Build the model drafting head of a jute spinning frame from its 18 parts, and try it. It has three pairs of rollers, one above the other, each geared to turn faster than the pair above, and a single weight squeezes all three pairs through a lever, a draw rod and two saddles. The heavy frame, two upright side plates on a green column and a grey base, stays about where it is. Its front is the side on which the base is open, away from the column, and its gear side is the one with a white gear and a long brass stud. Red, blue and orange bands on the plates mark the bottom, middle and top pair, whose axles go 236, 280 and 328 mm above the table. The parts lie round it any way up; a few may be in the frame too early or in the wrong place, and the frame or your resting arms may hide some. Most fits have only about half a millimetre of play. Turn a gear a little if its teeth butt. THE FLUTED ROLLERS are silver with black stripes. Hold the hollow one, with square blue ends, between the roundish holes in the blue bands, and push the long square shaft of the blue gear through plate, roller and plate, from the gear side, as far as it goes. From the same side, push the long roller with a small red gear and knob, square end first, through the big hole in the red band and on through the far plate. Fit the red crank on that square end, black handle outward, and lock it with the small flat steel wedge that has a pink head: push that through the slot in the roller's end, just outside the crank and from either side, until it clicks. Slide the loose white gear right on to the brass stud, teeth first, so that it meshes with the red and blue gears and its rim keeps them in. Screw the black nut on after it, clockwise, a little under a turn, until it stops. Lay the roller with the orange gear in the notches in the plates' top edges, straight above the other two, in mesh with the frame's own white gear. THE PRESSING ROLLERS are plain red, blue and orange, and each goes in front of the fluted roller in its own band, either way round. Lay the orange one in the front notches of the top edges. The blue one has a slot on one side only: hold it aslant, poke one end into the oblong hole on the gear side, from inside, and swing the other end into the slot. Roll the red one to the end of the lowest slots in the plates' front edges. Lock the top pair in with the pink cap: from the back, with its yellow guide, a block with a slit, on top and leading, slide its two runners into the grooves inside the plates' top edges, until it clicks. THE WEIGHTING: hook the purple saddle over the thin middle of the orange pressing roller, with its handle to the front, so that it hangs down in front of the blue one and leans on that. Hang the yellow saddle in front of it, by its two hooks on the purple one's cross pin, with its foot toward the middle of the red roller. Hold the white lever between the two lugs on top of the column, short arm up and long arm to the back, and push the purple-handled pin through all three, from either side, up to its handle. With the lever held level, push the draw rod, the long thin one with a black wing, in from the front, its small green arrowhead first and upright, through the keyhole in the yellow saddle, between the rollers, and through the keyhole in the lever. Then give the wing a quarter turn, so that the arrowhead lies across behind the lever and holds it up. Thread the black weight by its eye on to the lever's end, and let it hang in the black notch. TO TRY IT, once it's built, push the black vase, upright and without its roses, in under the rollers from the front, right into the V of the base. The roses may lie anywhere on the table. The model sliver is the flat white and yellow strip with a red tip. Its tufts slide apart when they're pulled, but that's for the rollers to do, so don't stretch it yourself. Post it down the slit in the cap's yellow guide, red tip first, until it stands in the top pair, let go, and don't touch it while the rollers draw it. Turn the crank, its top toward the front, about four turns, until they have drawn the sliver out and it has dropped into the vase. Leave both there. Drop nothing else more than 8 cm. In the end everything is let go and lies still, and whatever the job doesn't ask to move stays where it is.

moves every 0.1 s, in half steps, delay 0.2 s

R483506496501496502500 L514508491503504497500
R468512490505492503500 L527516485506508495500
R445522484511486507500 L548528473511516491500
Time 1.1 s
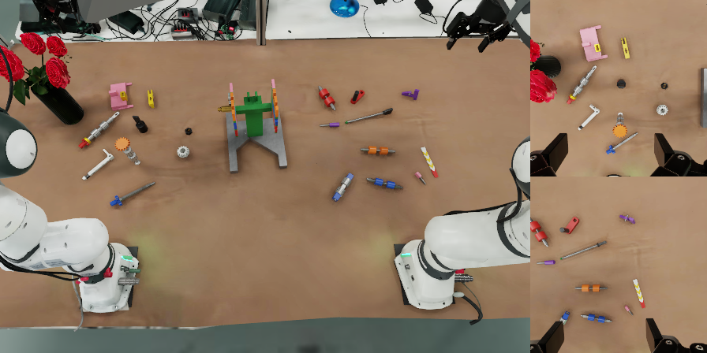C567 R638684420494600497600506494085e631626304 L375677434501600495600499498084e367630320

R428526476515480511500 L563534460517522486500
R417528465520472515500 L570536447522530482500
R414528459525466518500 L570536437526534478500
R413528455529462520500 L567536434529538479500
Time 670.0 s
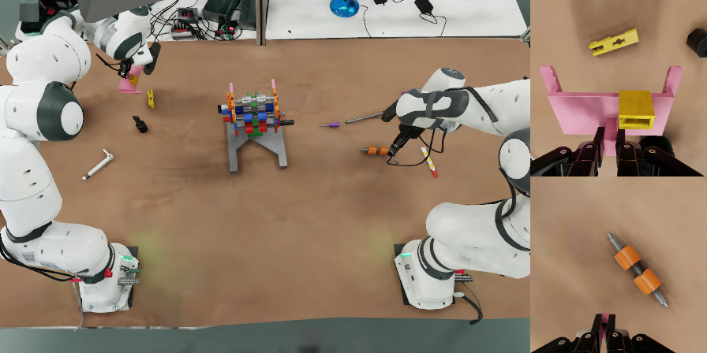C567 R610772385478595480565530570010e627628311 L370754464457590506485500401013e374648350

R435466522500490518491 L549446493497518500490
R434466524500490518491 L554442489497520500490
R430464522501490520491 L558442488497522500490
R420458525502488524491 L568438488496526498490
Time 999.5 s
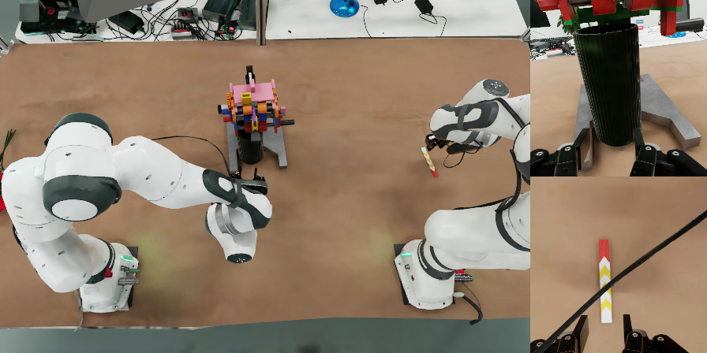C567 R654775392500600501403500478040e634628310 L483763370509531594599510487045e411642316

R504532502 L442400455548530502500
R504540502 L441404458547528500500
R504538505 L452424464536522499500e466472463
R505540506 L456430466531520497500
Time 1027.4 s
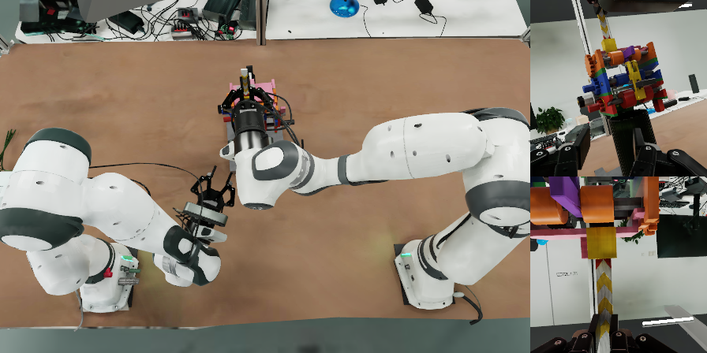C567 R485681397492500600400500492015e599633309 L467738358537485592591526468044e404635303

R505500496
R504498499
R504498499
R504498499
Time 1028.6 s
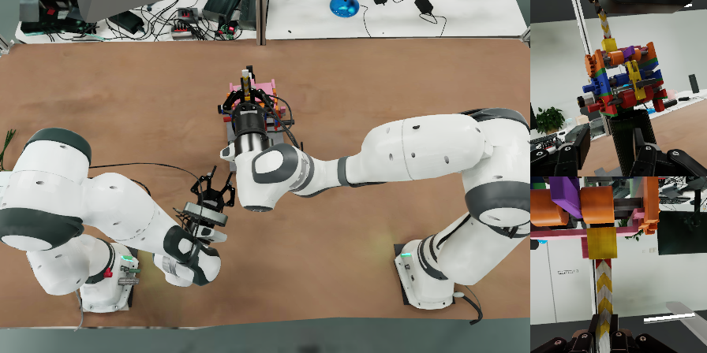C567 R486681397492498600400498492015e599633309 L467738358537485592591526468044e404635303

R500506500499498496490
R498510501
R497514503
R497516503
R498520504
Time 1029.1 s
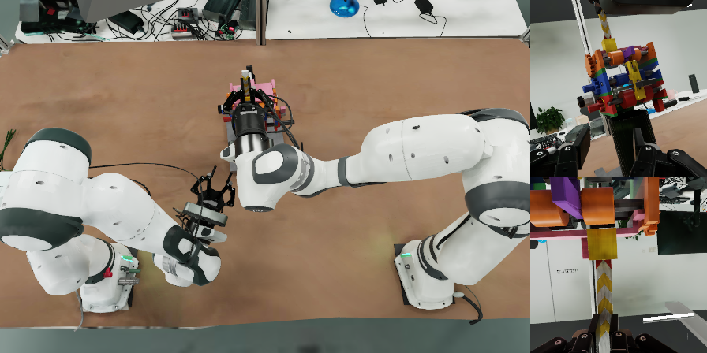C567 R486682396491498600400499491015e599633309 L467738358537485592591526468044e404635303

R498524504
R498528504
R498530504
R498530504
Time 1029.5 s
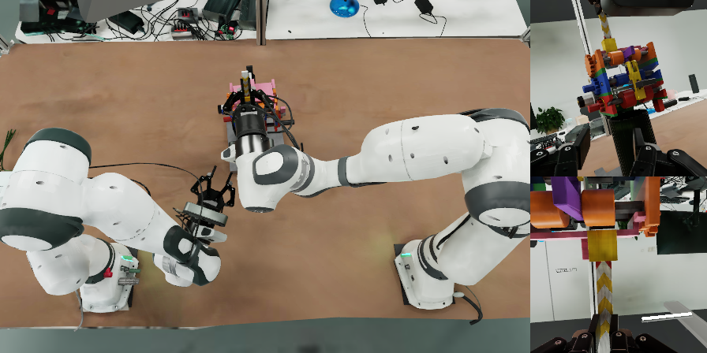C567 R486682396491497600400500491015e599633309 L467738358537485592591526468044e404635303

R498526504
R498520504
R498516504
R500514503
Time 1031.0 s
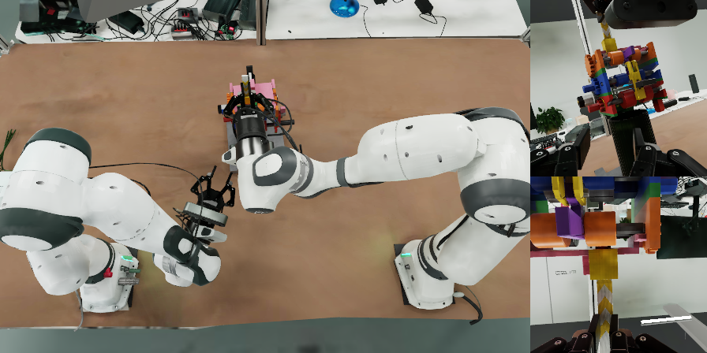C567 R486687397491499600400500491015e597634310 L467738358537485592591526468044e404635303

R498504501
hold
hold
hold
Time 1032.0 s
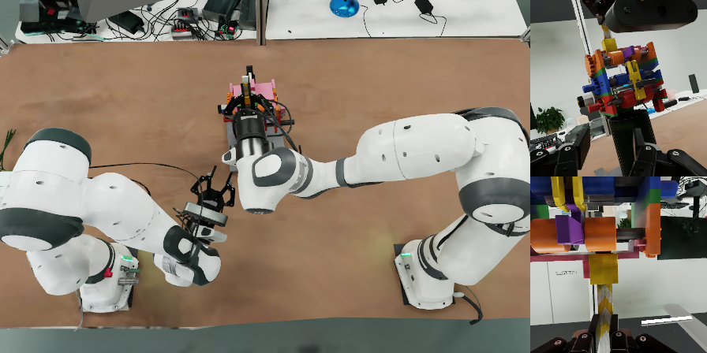C567 R486688397491499600400500491024e597634310 L467738358537485592591526468044e404635303

R499494496
R499494496
R497496497
R497496497
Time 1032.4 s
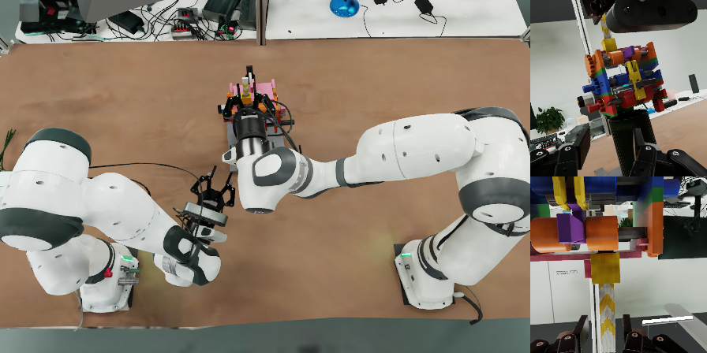C567 R486687397491498600400500491040e597634310 L467738358537485592591526468044e404635303

R497496497
R497496497
R497496497
R497496497
R499496498
R499496498
R500496500
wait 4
R503498485
R504500471
R507500458
R512502451
R520500439494504502500
R526500431491506505500
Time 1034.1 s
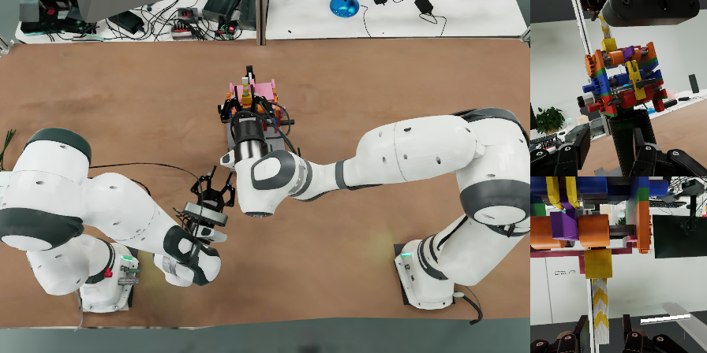C567 R484687393490498599401500490040e597634309 L467738358537485592591526468044e404635303

R538492427482508513505
R547486425475512520505
R554484440468514527505
R554484452466514531500
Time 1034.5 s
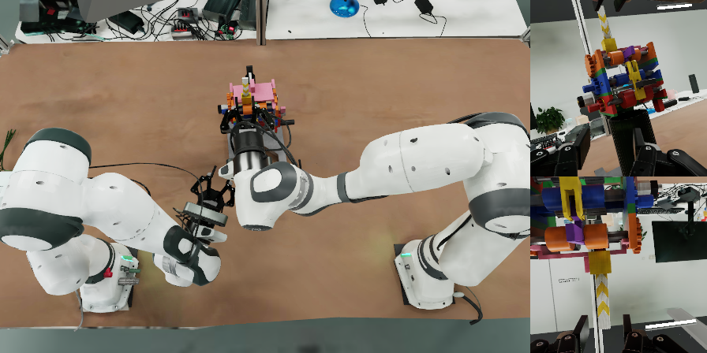C567 R486686383493507600400494494044e600632304 L467738358537485592591526468044e404635303

R554492471464514532500
R553496482463514534500
R556504495461514535500
R558506504463514536500
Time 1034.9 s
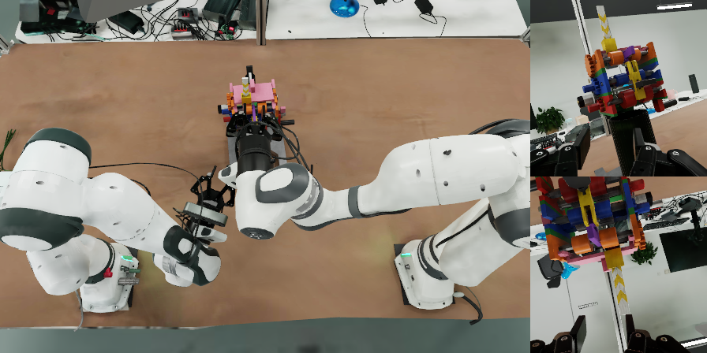C567 R493683376499524597402479504045e606629298 L467738358537485592591526468044e404635303

R563508510463516536500
R567512512464516535500
R564514512464516535500
R560516513464516535500
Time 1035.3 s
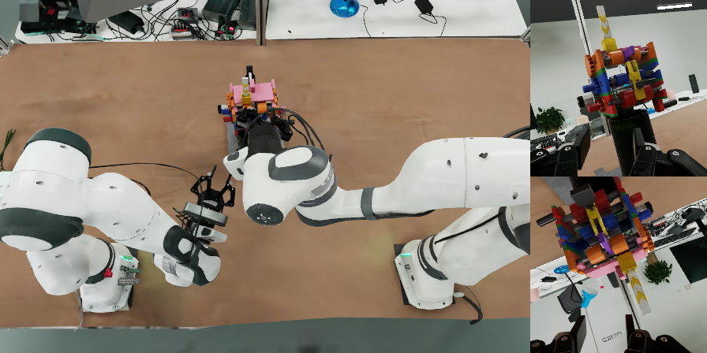C567 R500683376501543590408466517045e614627293 L467738358537485592591526468044e404635303

R560518515463516534500
R561520520463516534500
R560524523463516534500
R559524524463514531500
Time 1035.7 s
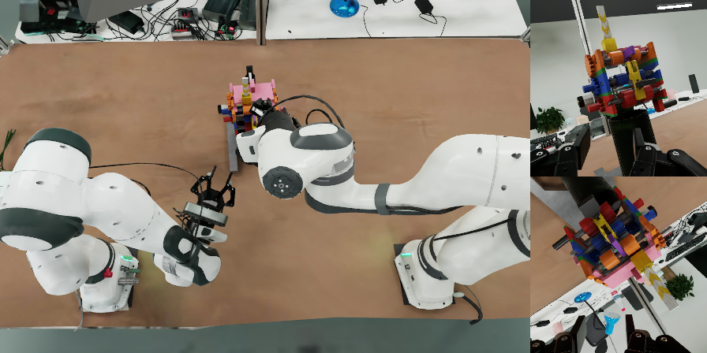C567 R507685378499560580417455533045e620626289 L467738358537485592591526468044e404635303

R559526524463514531500
R556528524463512531500
R553530523463512531500
R550530523463514531500
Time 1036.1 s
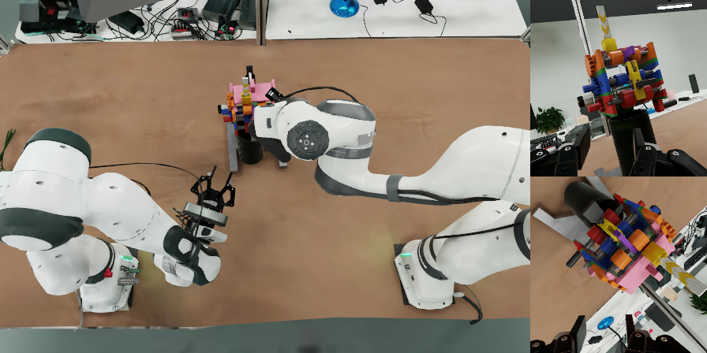C567 R514688383494574567429450549045e625626286 L467738358537485592591526468044e404635303

R550534523463514531500
R550538526463514531500
R547542526463512531500
R545544525462512532500
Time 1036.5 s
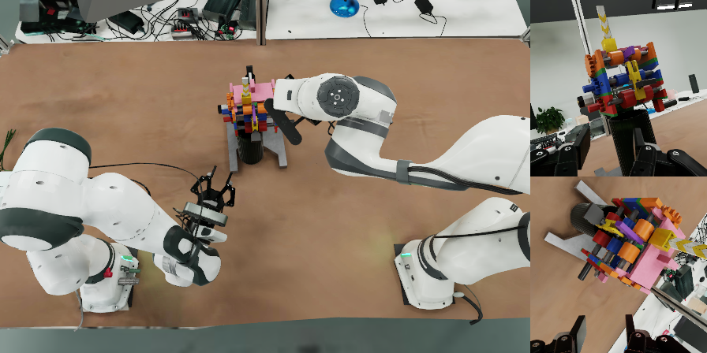C567 R521692387485584552441450564045e629626286 L467738358537485592591526468044e404635303

R542546522462512532500
R538546521462514532500
R534550522463514531500
R529554523463514531500
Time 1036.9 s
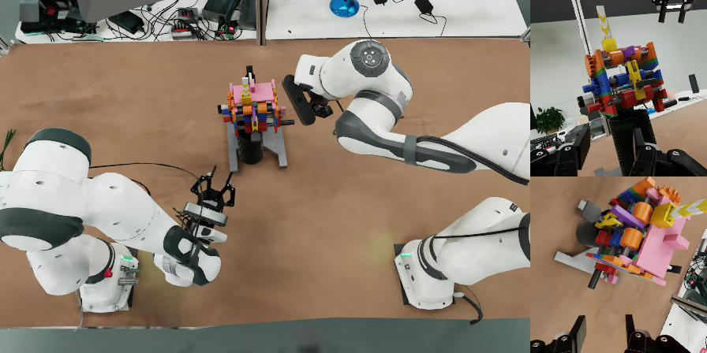C567 R527698393474590536455456578045e631626288 L467738358537485592591526468044e404635303

R525564526464512532500
R521572532462512532500
R515578534462514532500
R509582536463514531500
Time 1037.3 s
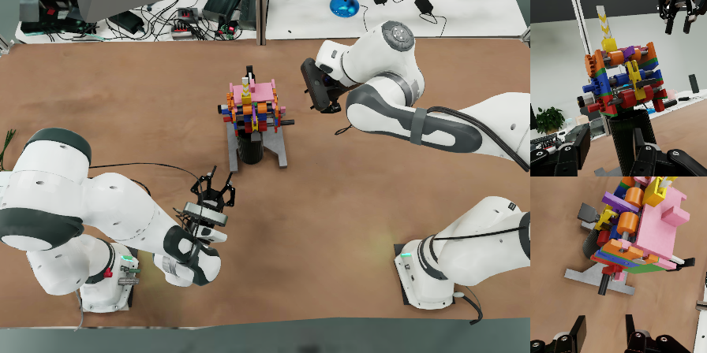C567 R533705396461590520468466588045e632626292 L467738358537485592591526468044e404635303

R501582536463514531500
R496584532465514529500
R487588529463514528500
R481586524464512525500
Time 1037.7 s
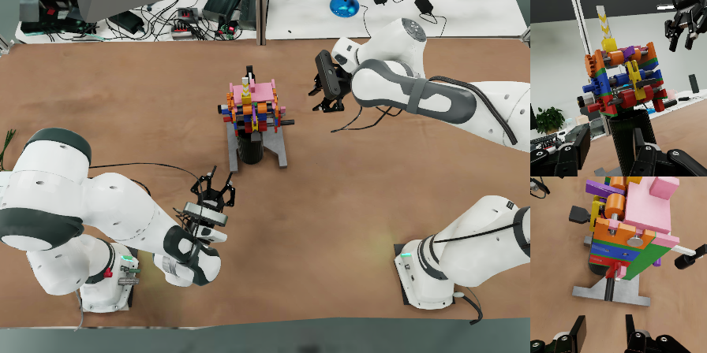C567 R535715401446584507480479596045e629626299 L467738358537485592591526468044e404635303

R480564517473508517500
R474554516480504514500
R468544511483504511500
R468540508486502512500
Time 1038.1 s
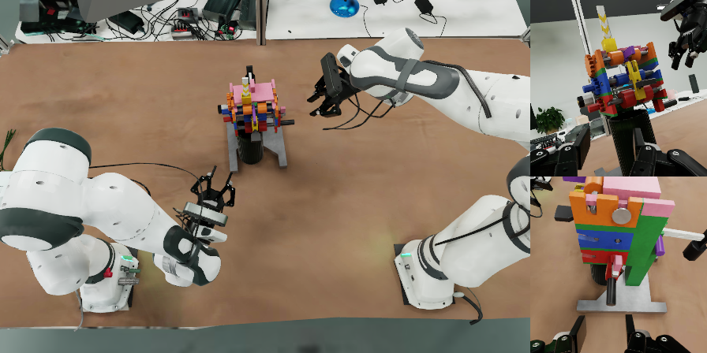C567 R534727404438578499488492599045e623627306 L467738358537485592591526468044e404635303

R472538507486502509500
R480530507489500506500
R482526507492500506500
R481522505494498505500
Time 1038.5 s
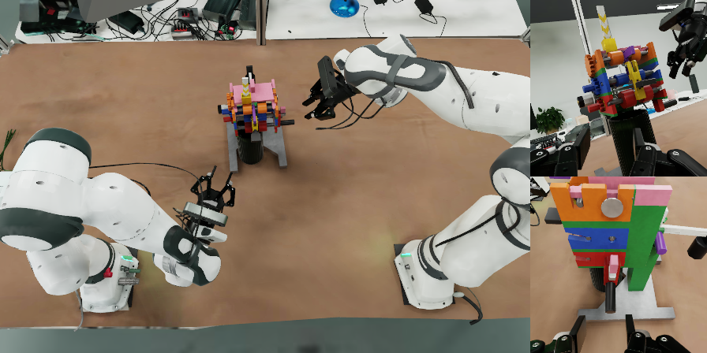C567 R531732404435576496490497599045e619628310 L467738358537485592591526468044e404635303

R483520504495498504500
R481522503495498504500
R478522502495500504500
R480522501495498504500
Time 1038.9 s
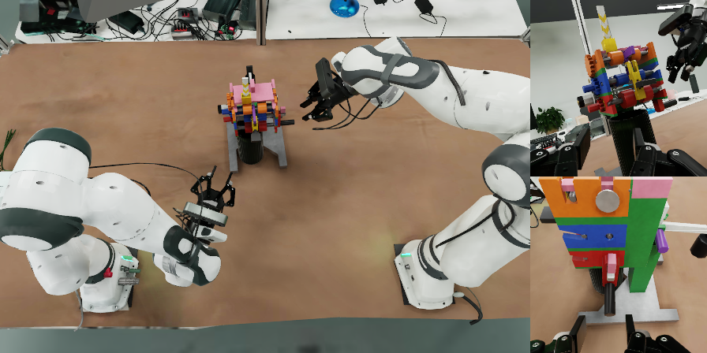C567 R530734404434575495490498600045e617629312 L467738358537485592591526468044e404635303

R483518501
R487514503
R487510503
R488508502
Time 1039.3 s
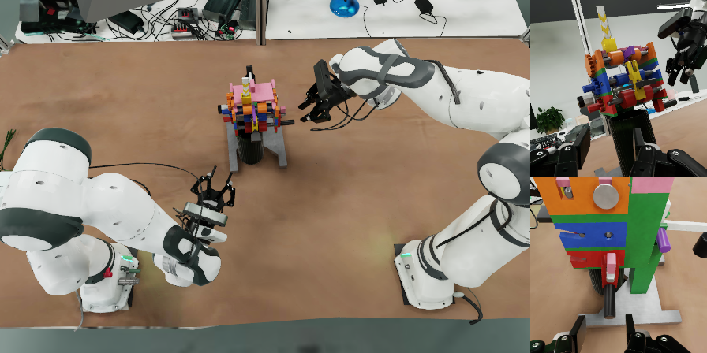C567 R529735404433574495491499600045e616629313 L467738358537485592591526468044e404635303

R491508502
R494506502
R494504502
R494504499
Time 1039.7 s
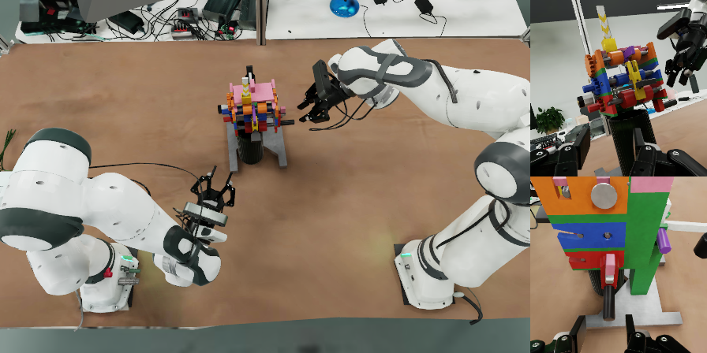C567 R528736405433574494490499600045e615630314 L467738358537485592591526468044e404635303

R494504499
R494506499
R494506499
R494506499
R496506501
R496506501
R496506501
R497504500
R497504500
hold
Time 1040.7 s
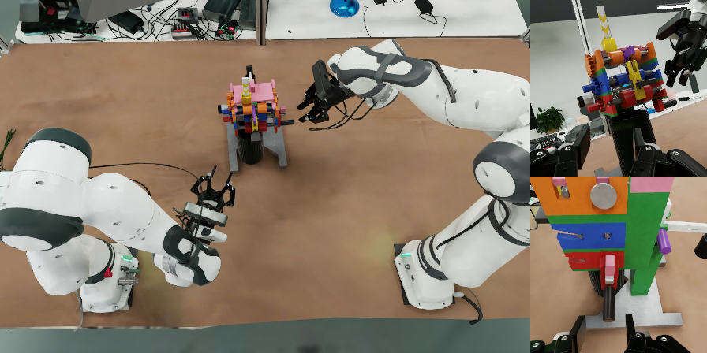C567 R527736404433574494490499599045e615630314 L467738358537485592591526468044e404635303

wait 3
R488514502
R477526501
R470536502
R470540502
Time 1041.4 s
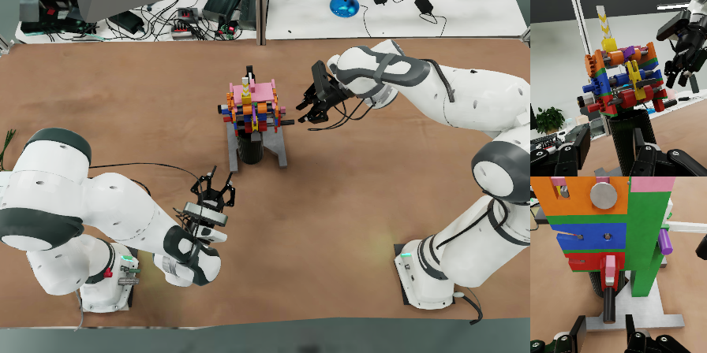C567 R526737404432573493490500599045e613630315 L467738358537485592591526468044e404635303

R474536506
R478530508
R484524508
R486518509503504497500
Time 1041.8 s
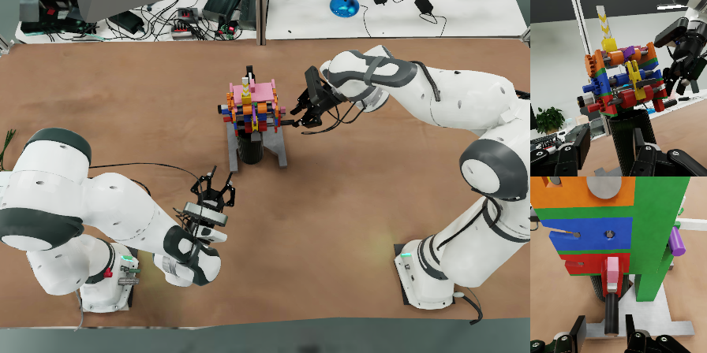C567 R521742403432573491488501599045e610632317 L467738358537485592591526468044e404635303

R491514508503504497500
R491514508504504499500
R489514506506504498500
R489516506506504498500
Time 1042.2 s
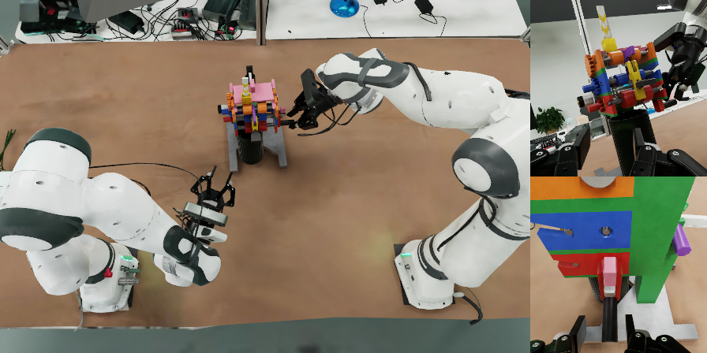C567 R519745403432572491489502599045e607633319 L467738358537485592591526468044e404635303

R492512506
R495508507
R498504507
R501502507
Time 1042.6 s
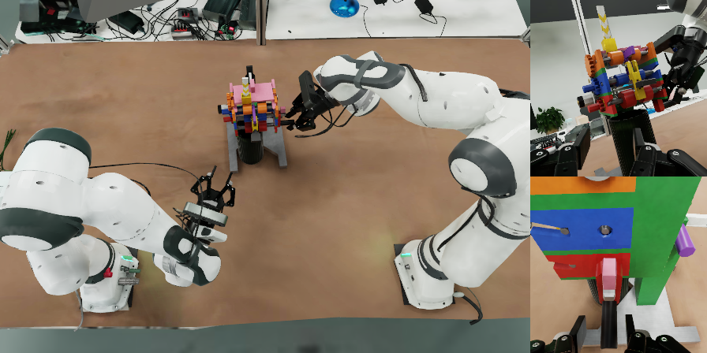C567 R518746403432573492489501599045e606634319 L467738358537485592591526468044e404635303

R501502504
hold
hold
hold
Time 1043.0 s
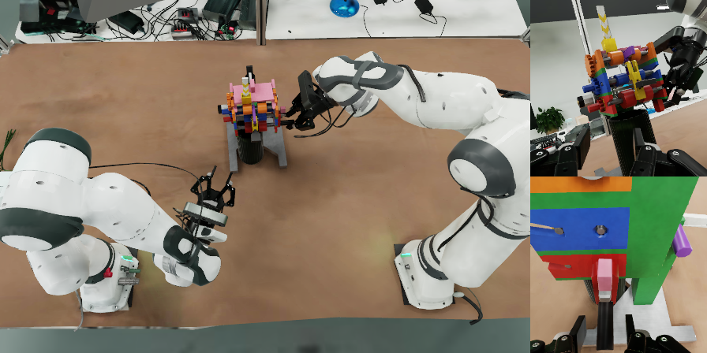C567 R518746404432573494490499600045e606634319 L467738358537485592591526468044e404635303

R503502497
R503502497
R503500497
R503500497
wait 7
R502498499500500500460
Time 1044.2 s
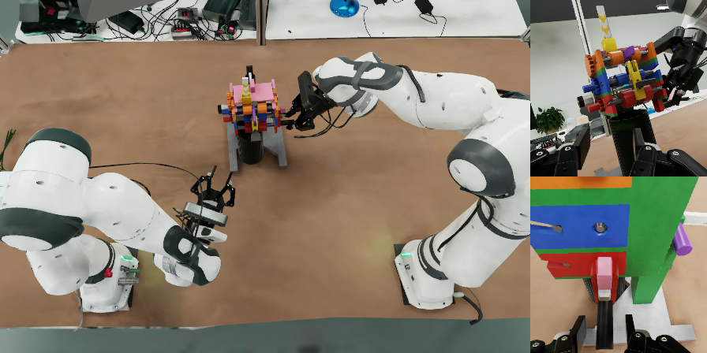C567 R518747404432573494490499600045e606634319 L467738358537485592591526468044e404635303

R502498499500500500460
R502498499500500500460
R502498499500500500471
R502498499500500500483
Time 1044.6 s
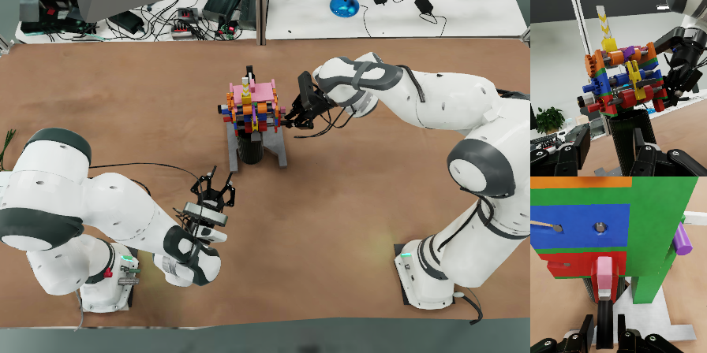C567 R518747404432573494490499600017e606634319 L467738358537485592591526468044e404635303

R502498499500500500483
R502498499500500500484
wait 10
R501496507
R500494513
R498494520
R499494527
R498492535
